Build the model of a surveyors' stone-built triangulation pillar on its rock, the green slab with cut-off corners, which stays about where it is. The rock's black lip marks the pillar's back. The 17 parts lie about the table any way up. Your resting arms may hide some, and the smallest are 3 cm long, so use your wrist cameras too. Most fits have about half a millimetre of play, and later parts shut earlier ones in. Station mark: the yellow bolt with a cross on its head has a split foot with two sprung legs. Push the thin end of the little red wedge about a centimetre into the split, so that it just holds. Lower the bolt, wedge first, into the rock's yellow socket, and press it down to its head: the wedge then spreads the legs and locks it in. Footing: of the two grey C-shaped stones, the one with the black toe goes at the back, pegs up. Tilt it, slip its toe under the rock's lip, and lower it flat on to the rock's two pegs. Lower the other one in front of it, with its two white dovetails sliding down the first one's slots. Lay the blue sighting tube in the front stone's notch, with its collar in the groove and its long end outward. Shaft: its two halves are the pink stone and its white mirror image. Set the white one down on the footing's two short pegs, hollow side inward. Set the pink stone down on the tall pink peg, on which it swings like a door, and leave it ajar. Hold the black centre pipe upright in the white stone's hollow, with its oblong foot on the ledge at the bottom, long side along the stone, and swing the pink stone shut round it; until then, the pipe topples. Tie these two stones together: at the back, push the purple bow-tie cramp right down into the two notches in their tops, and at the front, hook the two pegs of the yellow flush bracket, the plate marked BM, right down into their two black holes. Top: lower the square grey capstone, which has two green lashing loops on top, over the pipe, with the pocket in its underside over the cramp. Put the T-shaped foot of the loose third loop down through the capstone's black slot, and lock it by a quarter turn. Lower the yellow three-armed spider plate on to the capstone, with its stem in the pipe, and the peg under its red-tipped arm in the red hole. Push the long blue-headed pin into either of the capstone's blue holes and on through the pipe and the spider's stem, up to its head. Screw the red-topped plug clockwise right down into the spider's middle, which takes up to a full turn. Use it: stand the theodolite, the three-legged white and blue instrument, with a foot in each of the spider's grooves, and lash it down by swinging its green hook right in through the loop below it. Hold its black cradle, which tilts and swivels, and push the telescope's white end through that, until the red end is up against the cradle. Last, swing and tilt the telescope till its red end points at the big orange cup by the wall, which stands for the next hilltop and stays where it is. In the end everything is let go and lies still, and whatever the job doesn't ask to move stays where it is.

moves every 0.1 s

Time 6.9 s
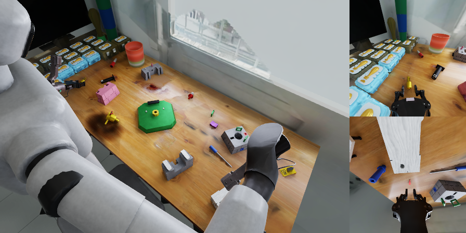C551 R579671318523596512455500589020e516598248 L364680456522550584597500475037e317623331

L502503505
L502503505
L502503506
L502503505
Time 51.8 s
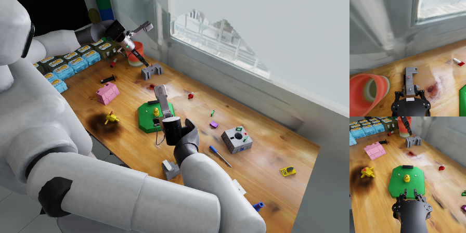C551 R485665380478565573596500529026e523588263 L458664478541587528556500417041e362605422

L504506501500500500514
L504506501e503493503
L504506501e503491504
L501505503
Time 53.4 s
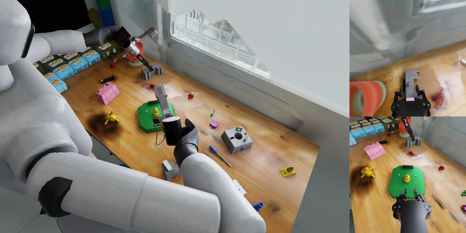C551 R485665380478565573596500529026e523588263 L463673481542587528556500417049e368602424

L503506501e506495502
L503505502
L504506501
L504506501
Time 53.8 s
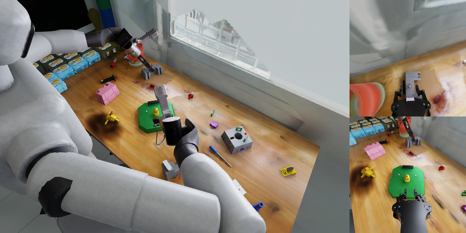C551 R485665380478565573596500529026e523588263 L464675482541587528556500417049e370602424

L503506501
L502504500
L501502499
hold
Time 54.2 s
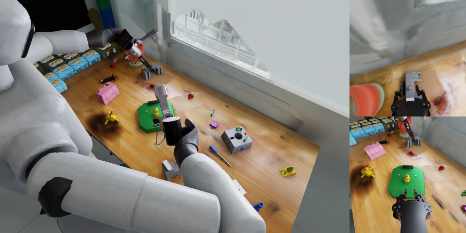C551 R485665380478565573596500529026e523588263 L464676482541587528556500417049e371602424

hold
L501500499499500500460
L501500499499500500460
L501500499500500500463
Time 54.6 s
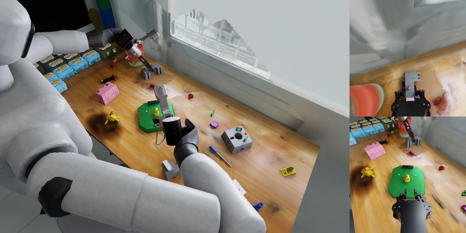C551 R485665380478565573596500529026e523588263 L464676482541587528556499417032e371602424

L500500500500500500469
L500500500500500500469
L500500499500500500469
hold
hold
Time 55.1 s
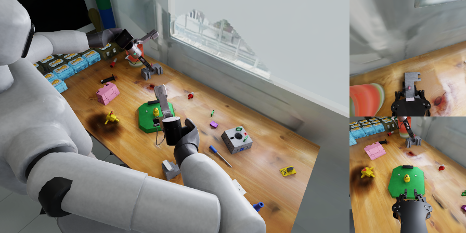C551 R485665380478565573596500529026e523589263 L464676482541587528557500418032e371602424

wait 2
R487500497 L500485499
R475500494 L499470498
R465500492 L500459501
R478501494 L501472502
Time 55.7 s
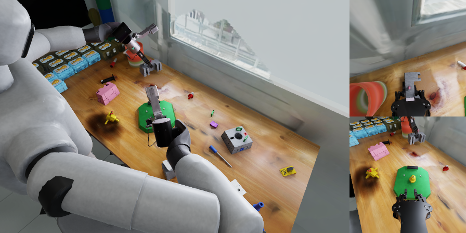C551 R477665378479564574596499528026e523590264 L464667481541587527557499417032e368599425

R478505494 L503481489500502499490
R474509494 L505483475498504499490
R465511492 L507481469498505498490
R478507495e498512502 L506484469498504498490
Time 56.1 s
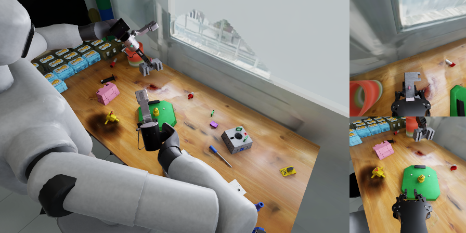C551 R468668376479565573596499528026e523593267 L465661471543587523553496415032e365598425

R491503497e498507498 L506486467498505499490e490491501
L506487466498505499490e492489502
L503490482500503499490
L504492481499503499490
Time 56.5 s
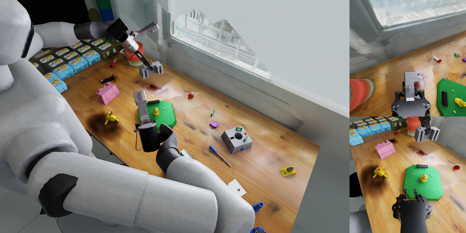C551 R466668376478565573596500529026e522595267 L467657460545587518548493412032e362596425

L505492473498504499490
L507490464498505498490
L504493479499503499490e496491501
L504494480499503499490e497490502
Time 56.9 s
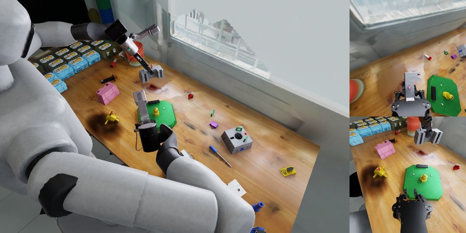C551 R466668376478565573596500529026e522595267 L469655448547587513543490410032e361594425

L504493474499504499490
L507492465498506498490
L504495479499503499490
L504497479499503499490
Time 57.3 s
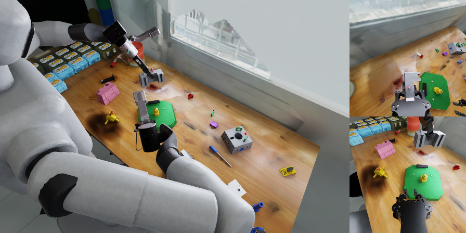C551 R466668376478565573596500529026e522595267 L471653438549587508538487408032e360593426

L505497471498504499490
L507497462497505498490
L505498478499503499490
L505499477498504499490e503495501
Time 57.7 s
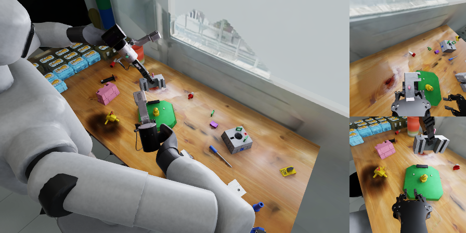C551 R466668376478565573596500529026e522595267 L473652427551586503533483407032e360594426

L506500470498504499490e504495501
L507499462498506498490
L505499477499504499490
L504501477498503499490
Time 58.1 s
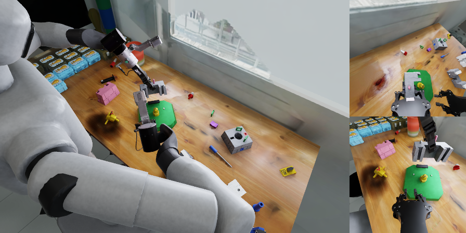C551 R466668376478565573596500529026e522595267 L475652416552585497528480406032e362593426

L505504471498504499490
L506505465497505499490
L505503476498504499490
L503509489
